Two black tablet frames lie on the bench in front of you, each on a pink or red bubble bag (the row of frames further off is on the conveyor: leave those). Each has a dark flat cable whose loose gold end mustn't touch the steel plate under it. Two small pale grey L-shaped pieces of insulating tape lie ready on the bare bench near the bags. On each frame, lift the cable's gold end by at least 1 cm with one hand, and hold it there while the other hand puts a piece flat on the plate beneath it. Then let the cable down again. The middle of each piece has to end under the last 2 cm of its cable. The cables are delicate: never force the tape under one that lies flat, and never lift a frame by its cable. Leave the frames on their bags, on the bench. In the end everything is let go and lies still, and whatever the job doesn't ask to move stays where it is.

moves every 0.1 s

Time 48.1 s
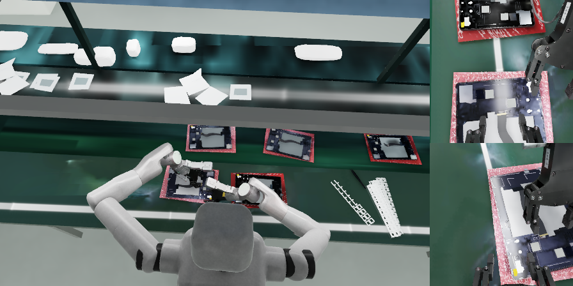C561 R500815351430569517523500597049e613775298 L492816371549587496492500400049e406739320

L499497501
L499498501
L499497500
L499496501
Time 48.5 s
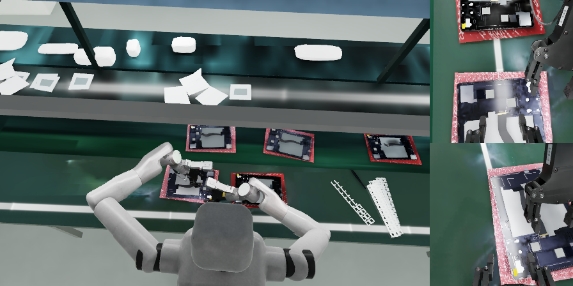C561 R500815351430569517523500597049e613775298 L492815371549587496492500400049e406738320

L499495500
L499496500
L499496500
L499496501
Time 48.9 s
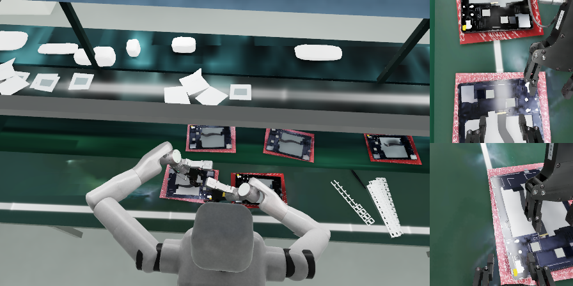C561 R500815351430569517523500597049e613775298 L492813371549587496492500400049e406738319

L499498501
hold
hold
hold
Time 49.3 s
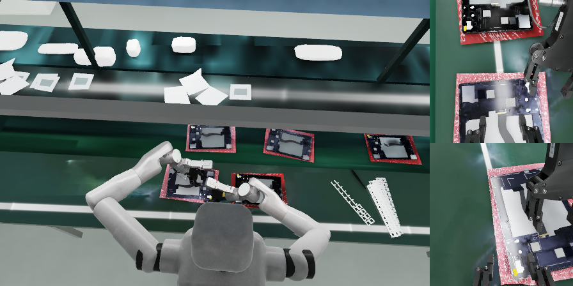C561 R500815351430569517523500597049e613775298 L492813371549587496492500400049e406738319

hold
hold
hold
hold
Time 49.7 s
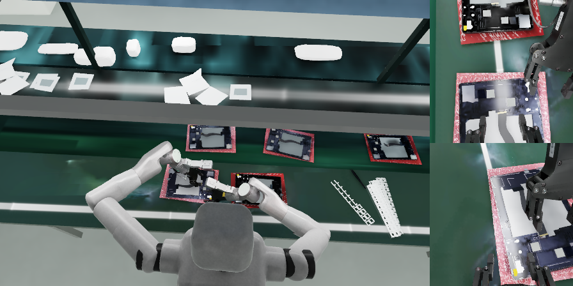C561 R500815351430569517523500597049e613775298 L492813371549587496492500400049e405738319

hold
hold
hold
hold
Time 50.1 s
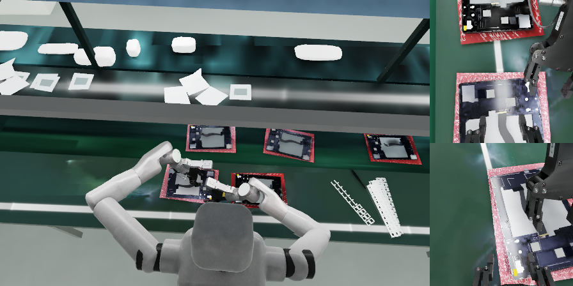C561 R500815351430569517523500597049e613775298 L492813371549587496492500400049e405738319

done
